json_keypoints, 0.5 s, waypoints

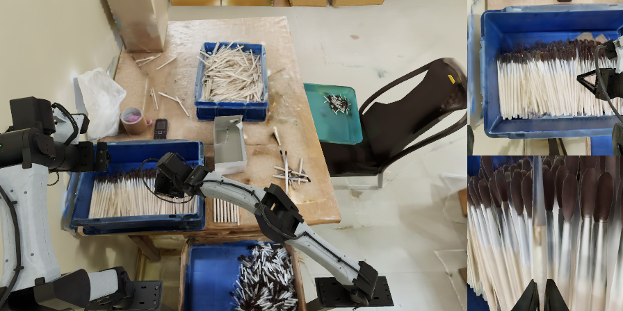R 328 271 65, 18 68 -71, 9 -73 -68, 8. L 270 376 355, 48 0 -88, 2 -100 1, 98. Camera -112 26 950, 55 -2 -84, -2 -100 1
{"right": {"points": [305.8, 189.2, 150.3, 326.7, 280.7, 74.2, 329.1, 260.5, 55.6]}, "left": {"points": [212.9, 376.6, 460.1, 271.4, 317.3, 355.4, 269.2, 435.5, 354.0]}}

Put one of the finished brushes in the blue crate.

{"right": {"points": [306.0, 190.7, 152.1, 327.2, 287.2, 81.3, 331.1, 259.0, 54.7]}, "left": {"points": [212.9, 376.5, 460.1, 271.4, 317.2, 355.5, 269.2, 435.4, 354.1]}}
